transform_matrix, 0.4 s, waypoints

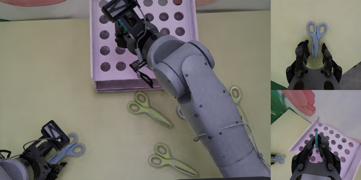R 575 84 204, 65 55 -53, 64 -77 -1, 8. L 272 256 16, 32 -34 -88, -72 -69 0, 42. Camera 186 46 1037, 26 0 -97, 0 -100 0
right matrix: 0.412 0.640 0.648 0.575 0.336 -0.768 0.545 0.084 0.847 -0.007 -0.532 0.204; gripper: 0.008
left matrix: 0.611 -0.724 0.319 0.272 -0.639 -0.689 -0.340 0.256 0.466 0.004 -0.885 0.016; gripper: 0.042

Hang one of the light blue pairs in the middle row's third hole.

right matrix: 0.432 0.640 0.636 0.580 0.361 -0.769 0.528 0.086 0.827 0.001 -0.563 0.184; gripper: 0.000
left matrix: 0.607 -0.724 0.327 0.273 -0.635 -0.690 -0.349 0.256 0.478 0.004 -0.879 0.016; gripper: 0.000
